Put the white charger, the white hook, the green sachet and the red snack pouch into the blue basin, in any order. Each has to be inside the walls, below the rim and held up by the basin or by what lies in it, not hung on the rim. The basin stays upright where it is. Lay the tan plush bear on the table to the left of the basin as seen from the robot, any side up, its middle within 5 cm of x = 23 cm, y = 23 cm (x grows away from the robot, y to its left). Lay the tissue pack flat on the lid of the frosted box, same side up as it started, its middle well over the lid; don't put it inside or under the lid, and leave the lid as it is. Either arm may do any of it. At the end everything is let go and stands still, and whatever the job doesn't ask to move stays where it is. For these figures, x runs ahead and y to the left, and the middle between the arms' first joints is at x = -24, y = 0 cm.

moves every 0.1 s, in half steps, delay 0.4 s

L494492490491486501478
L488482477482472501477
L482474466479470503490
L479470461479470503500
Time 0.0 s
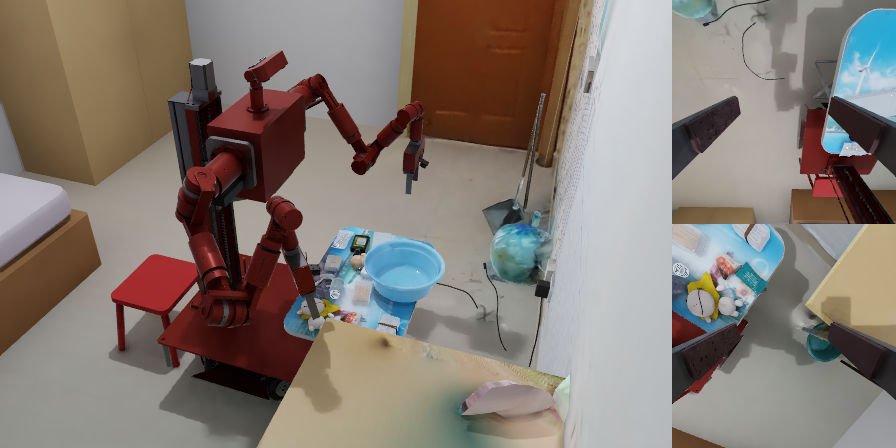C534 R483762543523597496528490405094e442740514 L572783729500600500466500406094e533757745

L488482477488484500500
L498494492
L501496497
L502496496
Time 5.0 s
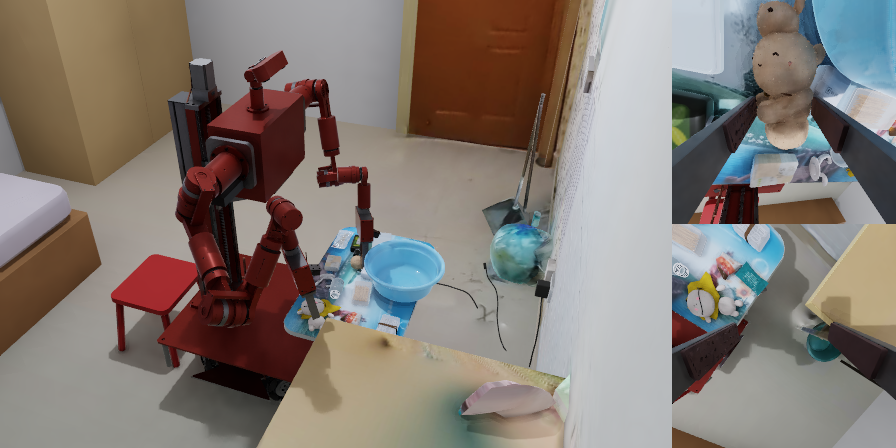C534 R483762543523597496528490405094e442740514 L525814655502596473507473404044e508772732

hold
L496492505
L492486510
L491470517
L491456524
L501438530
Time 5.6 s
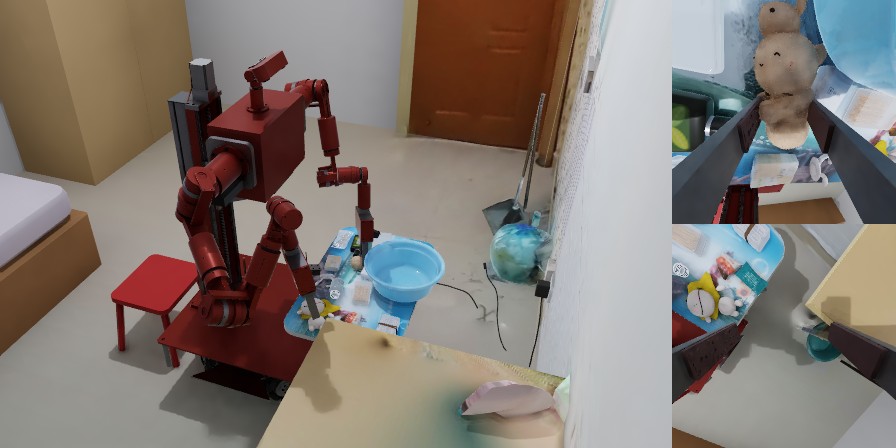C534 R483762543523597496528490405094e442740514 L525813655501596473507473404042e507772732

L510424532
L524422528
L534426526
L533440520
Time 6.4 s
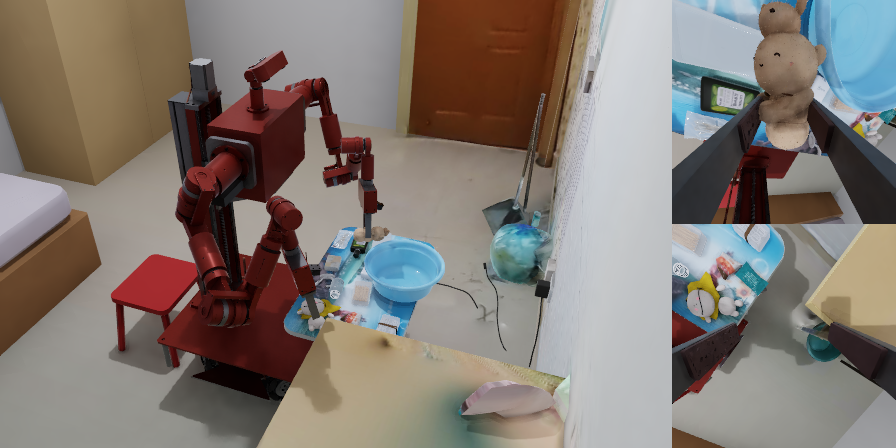C534 R483762543523597496528490405094e442740514 L529790667501597474507474404042e514767728

Le511496507
Le516496511
Le517496513
Le516496511
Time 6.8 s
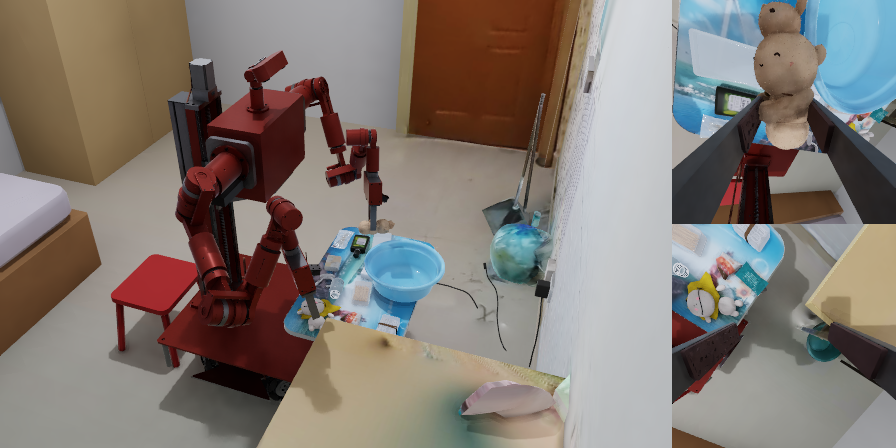C534 R483762543523597496528490405094e442740514 L532787668501597474506474404042e516765725

L514510501502502499490e498502501
L552532506503504498490e517498520
L598556516504504500490e542494547
L632570530e554486563
L645564544500496500490e555482565
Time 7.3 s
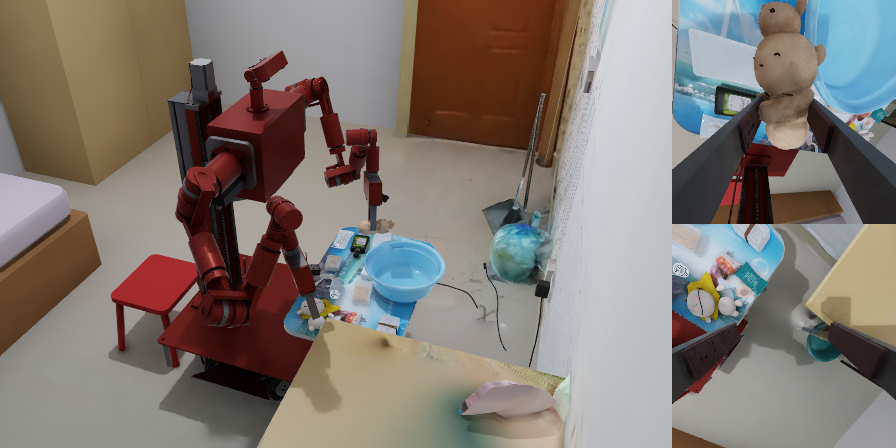C534 R483762543523597496528490405094e442740514 L533787668501597474505474404042e517765727

L628548547497494499490e544480555
L586528535e528486535
L533510515e510494513
L507502503
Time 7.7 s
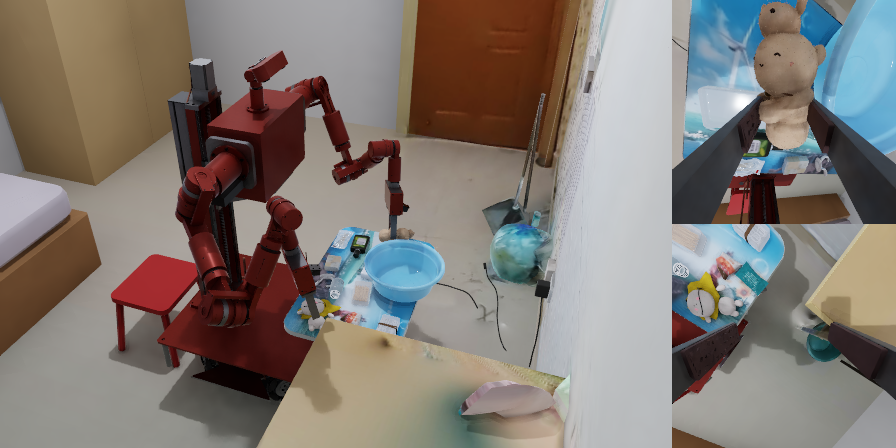C534 R483762543523597496528490405094e442740514 L558801673500597475504475403042e523763735

hold
hold
hold
hold
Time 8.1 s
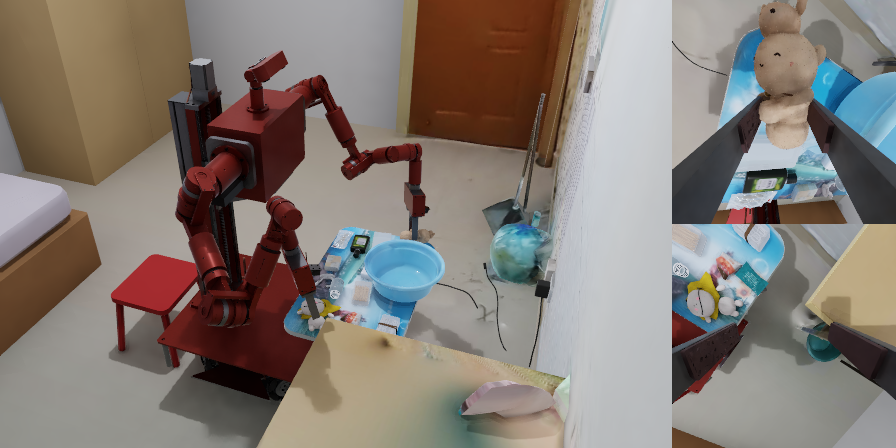C534 R483762543523597496528490405094e442740514 L569805679501597475506475403042e528761742

L500510500
L500520500
L497524499498500501490
L497524499
L500524500
L500522500
L500520500
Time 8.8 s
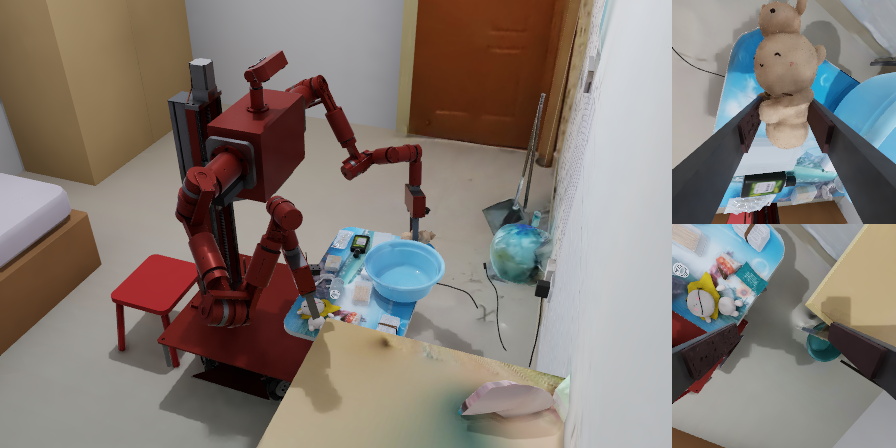C534 R483762543523597496528490405094e442740514 L569807677501596474505474404042e528762742

L500516500
L500512500
L501508502
L501504502499500498533
